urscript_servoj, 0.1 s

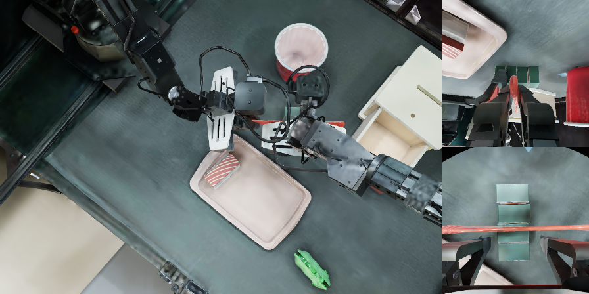R joints -2 30 -1 -12 54 62, 46 21 27, 18 11 -98, 55 -83 1, 64. L joints -15 0 52 84 32 -122, 20 105 71, 38 -61 -69, 83 55 -3, 4. Camera -189 37 865, 16 11 -98, 61 -80 1
servoj([-0.0427, 0.5248, -0.0229, -0.2048, 0.9390, 1.0752]) # right
rq_move(1) # right
servoj([-0.2661, -0.0074, 0.9020, 1.4685, 0.5523, -2.1344]) # left
rq_move(238) # left

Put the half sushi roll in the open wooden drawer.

servoj([-0.0442, 0.5273, -0.0216, -0.2061, 0.9330, 1.0778]) # right
servoj([-0.2762, 0.0164, 0.9152, 1.4681, 0.5509, -2.1350]) # left
rq_move(255) # left
